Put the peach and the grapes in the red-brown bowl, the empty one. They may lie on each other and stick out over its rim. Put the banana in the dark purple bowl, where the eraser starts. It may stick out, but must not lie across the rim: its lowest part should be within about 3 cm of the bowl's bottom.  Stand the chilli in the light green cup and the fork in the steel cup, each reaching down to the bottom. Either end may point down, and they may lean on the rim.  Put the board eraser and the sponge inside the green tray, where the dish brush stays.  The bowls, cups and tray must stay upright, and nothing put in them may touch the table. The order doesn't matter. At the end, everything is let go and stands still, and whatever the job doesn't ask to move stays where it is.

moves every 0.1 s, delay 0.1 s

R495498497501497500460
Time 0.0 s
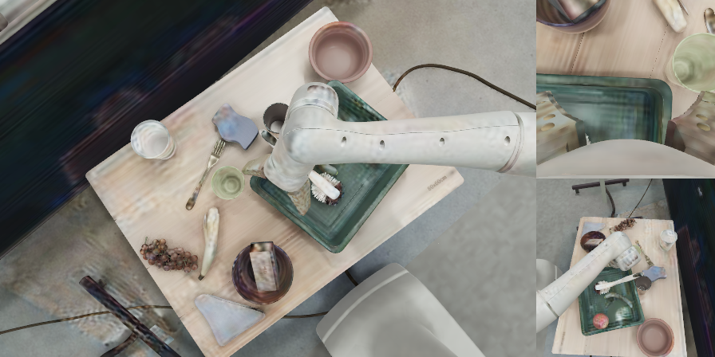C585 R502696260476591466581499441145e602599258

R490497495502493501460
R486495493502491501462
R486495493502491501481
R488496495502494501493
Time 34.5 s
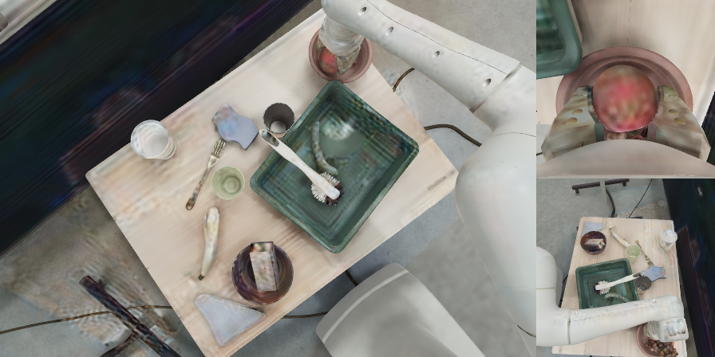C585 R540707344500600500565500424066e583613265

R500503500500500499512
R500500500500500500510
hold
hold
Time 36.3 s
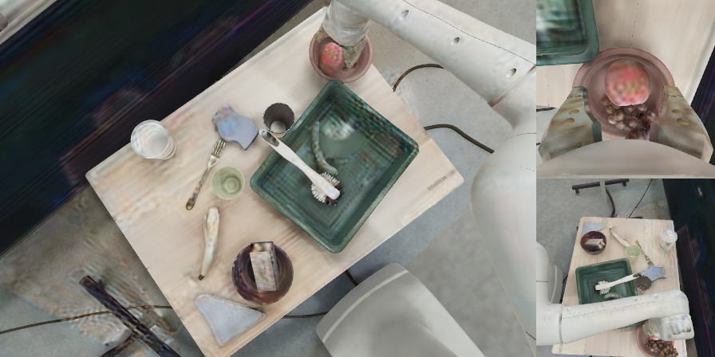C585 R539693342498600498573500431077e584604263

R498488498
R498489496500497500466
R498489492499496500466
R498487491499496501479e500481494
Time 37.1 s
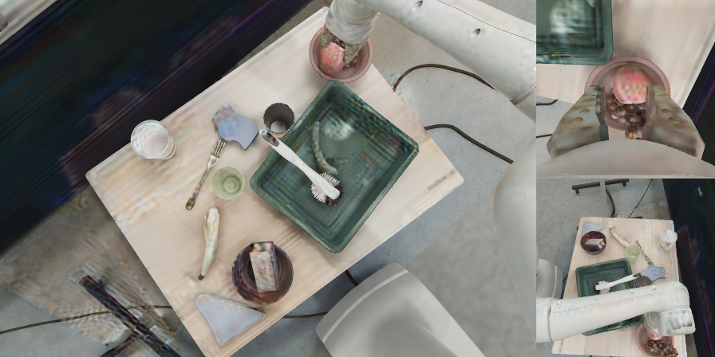C585 R538684338497600497578500438044e585595261

R498487492500496500500
R497489491500497501500
R497489490499497501500
R499489489499496501500
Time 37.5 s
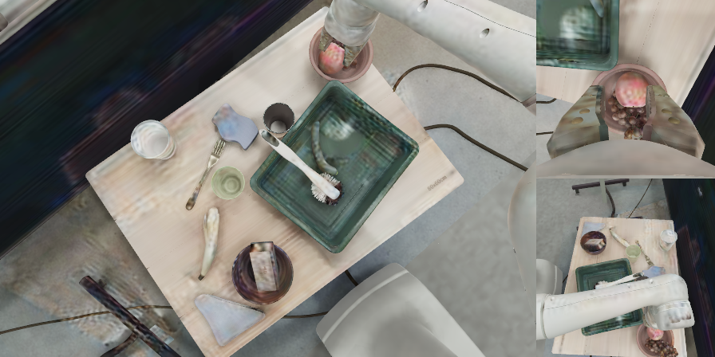C585 R537679334496600495582500443044e587589259

R499490488500496500500e501482493
R499490489500497500500e500482492
R498488490500496500500
R497489490500496501500
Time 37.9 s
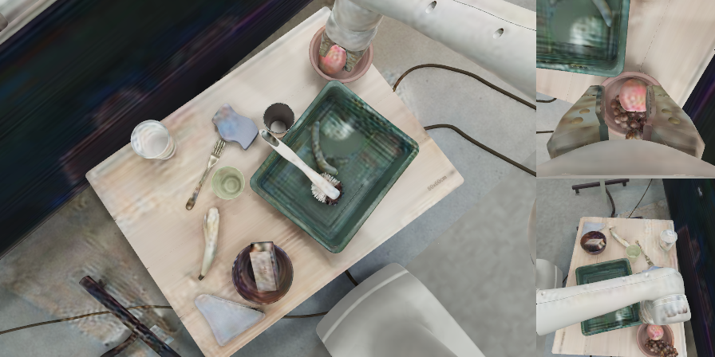C585 R537675329496600494585500447044e588584256

R497490490500497501500
R499494495
R501497499
hold
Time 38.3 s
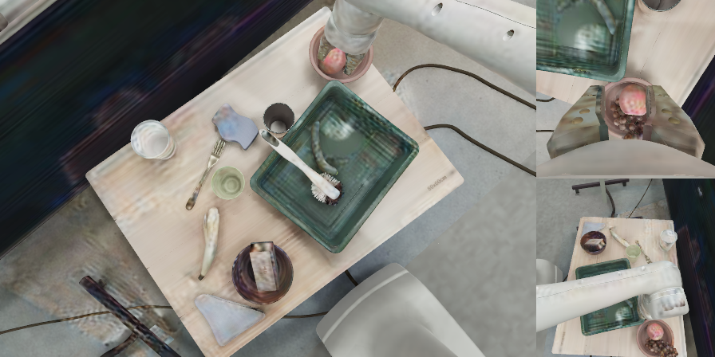C585 R535673327495600494586501450044e589581255

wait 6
R500510496499496500500e502502501
R500533483499487502500e511504502
R499559464499477505500e523506502
R497569446499470507500e531507501
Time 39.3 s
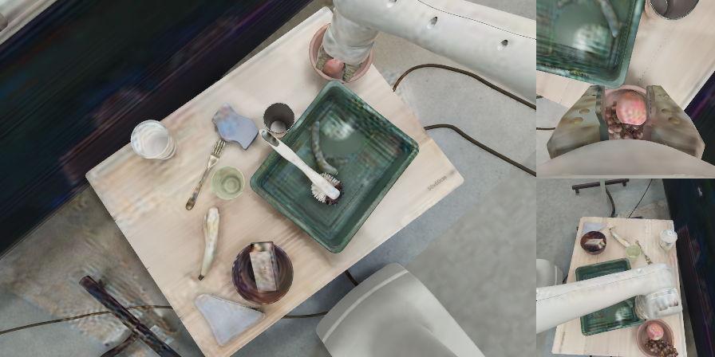C585 R535685320493600493594505467044e593582255

R492562436500467509500e532507499
R489546438501471510500e528505498
R492526456500481508500e519503498
R498509481500493503500e509501499
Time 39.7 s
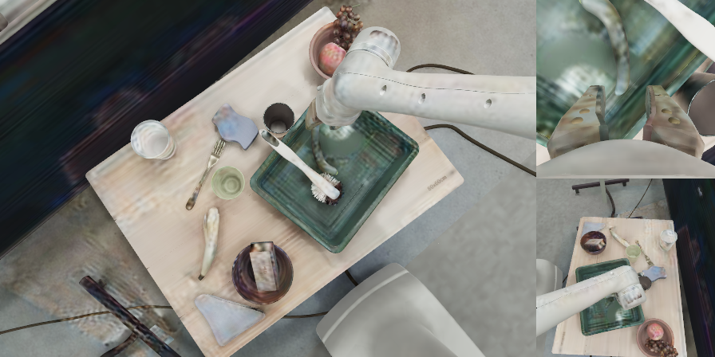C585 R530705298484598490598517507044e602584255

R501501497
hold
hold
hold
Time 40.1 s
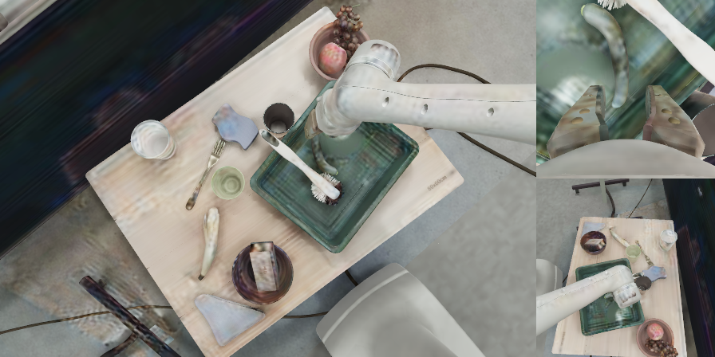C585 R530705297483598490598517508044e604585255

hold
R499506499
R499512499
R498517498
R498517498
R498516498
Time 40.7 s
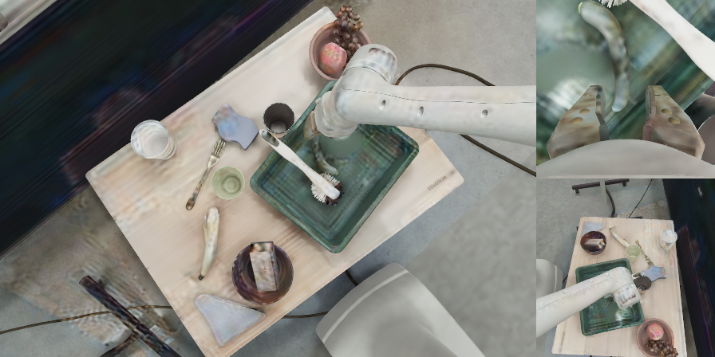C585 R530710297483598491598518508044e603587256

R498516498
R498517498
R499512498
R499511499
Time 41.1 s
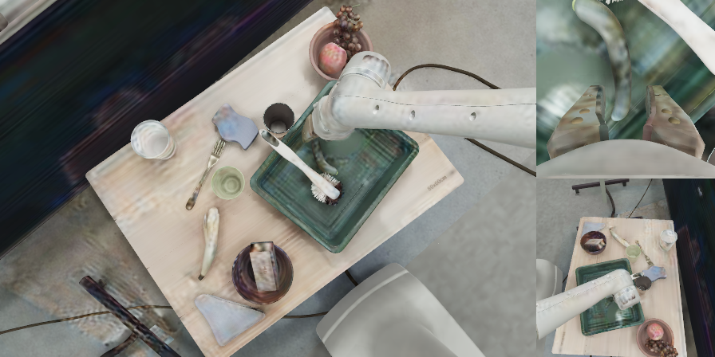C585 R530715296483598490598517508044e602590257

R498513499
R498514499
R498511499
R499506500499500500460
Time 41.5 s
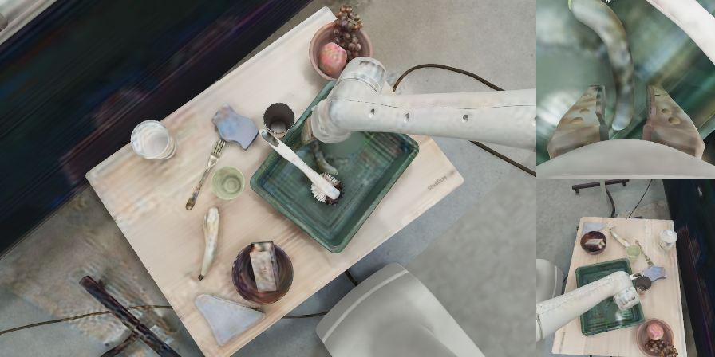C585 R529719296483598490598517508044e601592258

R498503500499499500460
R499501501500500500471
R499501500500500500482
R499501500500500500482
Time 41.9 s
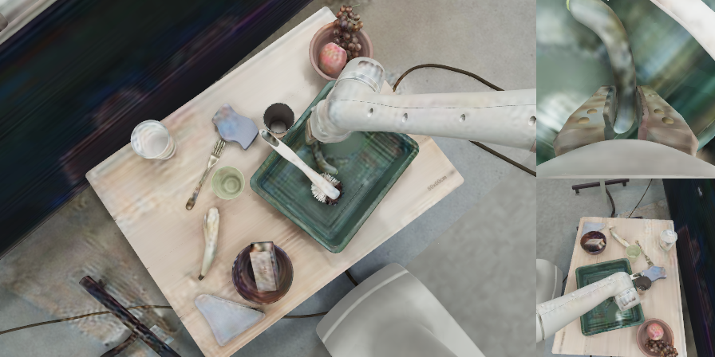C585 R529720296483598490598518508019e600593259

R500501500500500500482
R501496501
R502491502
R503487503500499501490
R503485503
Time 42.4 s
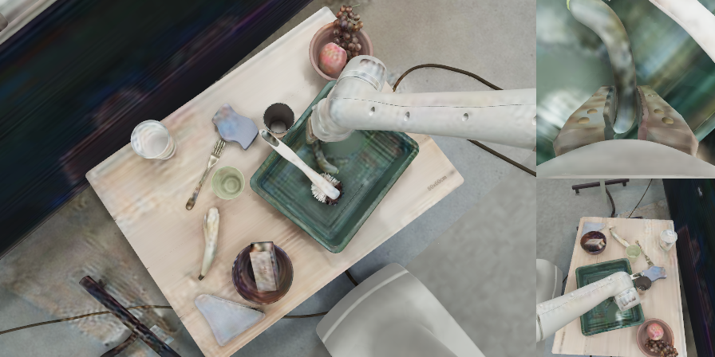C585 R530717297483598490598518509018e601591258

R503485504500498501490
R502485504
R501485504501498502490
R501484504501497503490
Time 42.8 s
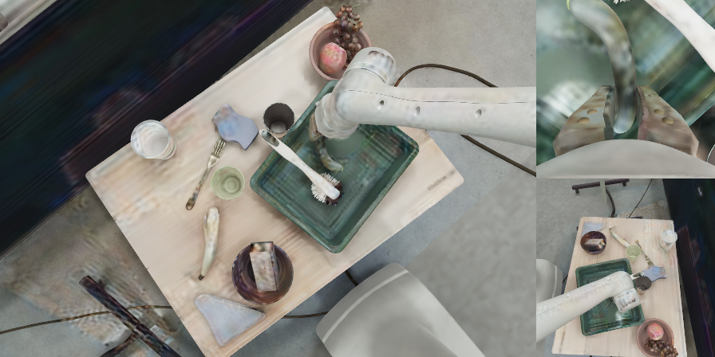C585 R531712297482598489598519511018e604589257

R501484503501497503490
R501484503501497503490
R501484503500497503490
R502484503500497503490
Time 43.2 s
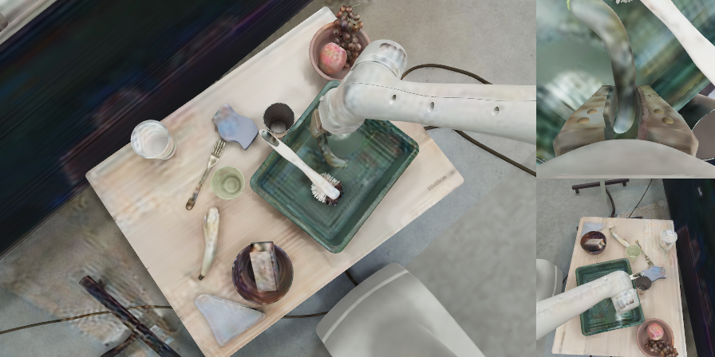C585 R531705298478597489596523517018e607586255

R501484504501497503490
R501488503501498502490
R499488502500498502490
R497486501500498503490
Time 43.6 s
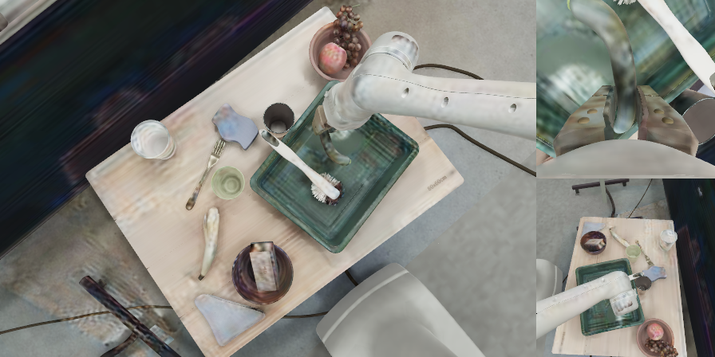C585 R531701299476596489594526521018e610585254

R496484502501498503490
R496484502501497503490
R496484501501497503490
R496484501500497503490
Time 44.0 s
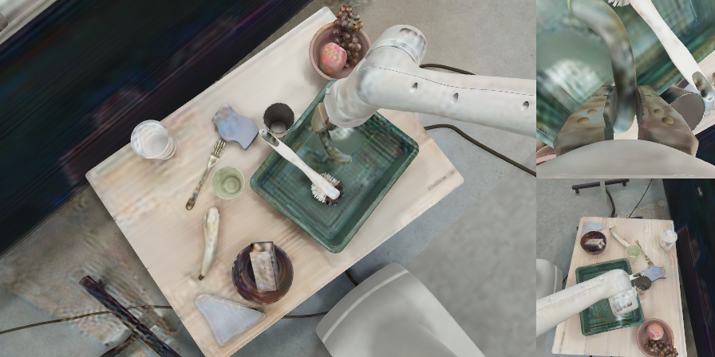C585 R530695299472595489592530525018e612583252

R496484501500497503490
R496485502501497503490
R498490502
R500496501
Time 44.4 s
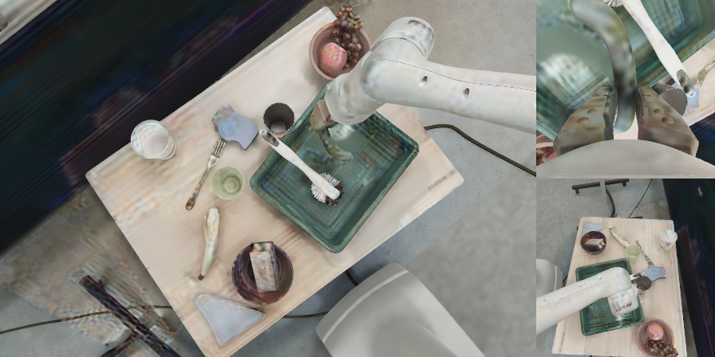C585 R529690299470595488590533529018e613582251

R500499501
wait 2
R495499498e499501501
R482498492501496502490e498505502
R464495484503491506490e498511504
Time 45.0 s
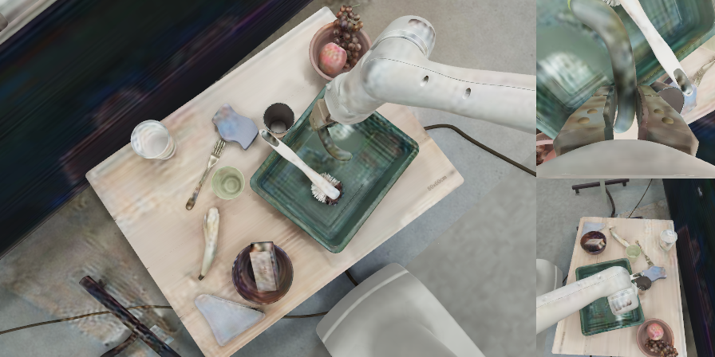C585 R526689298469594488589533531018e613583251

R449491475504488509490e498516505
R438483470504487512490e497520506
R431474466505486514490e496522506
R430464465507487516490e497522505
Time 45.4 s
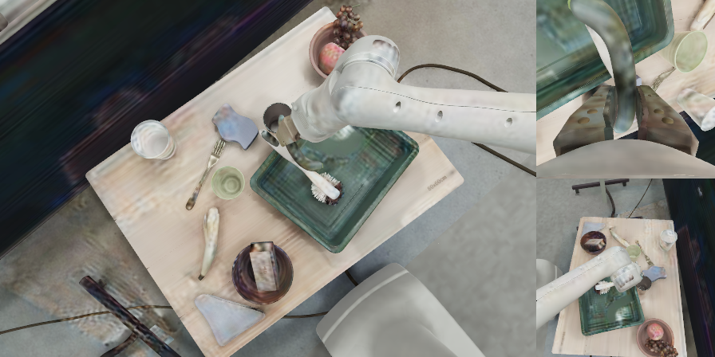C585 R502682287457590489575542550018e612589253

R432454465507488518490e497522504
R438447469507490518490e497520503
R447444474506493517490e497518502
R459447480505495515490e498515501
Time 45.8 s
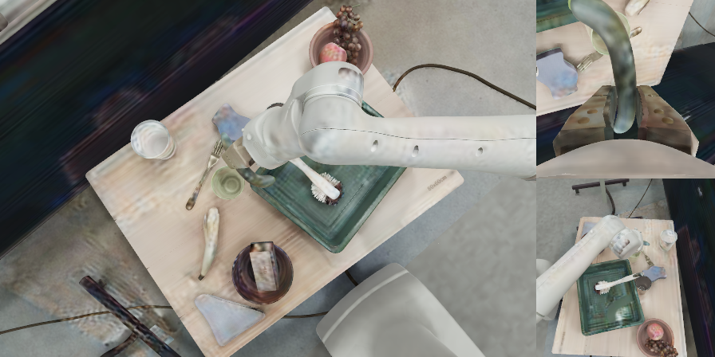C585 R477662274438578491555551566018e611596254

R472458487504497512490e499511501
R484474493502498508490e500507500
R494490497500499503490e500504500
hold
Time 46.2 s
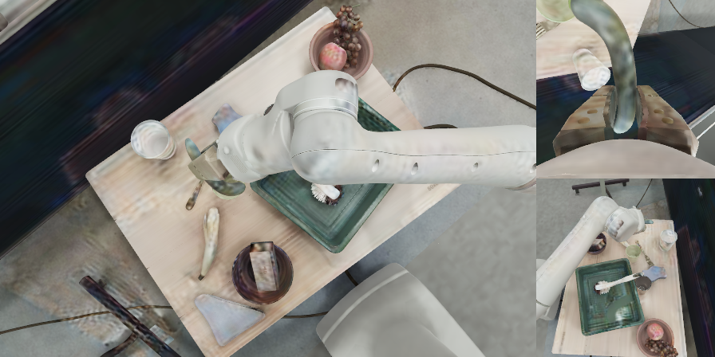C585 R469650271430571491547555569018e610599254

hold
hold
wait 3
R500506501502500503490
R499512501503500505490
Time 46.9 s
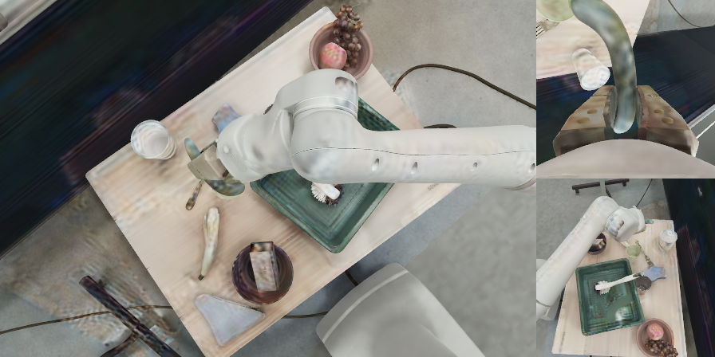C585 R469650271429570492546555570018e610600255

R501516499502500505490
R501516499502499505490
R501512499502499504490
R501513499502500504490
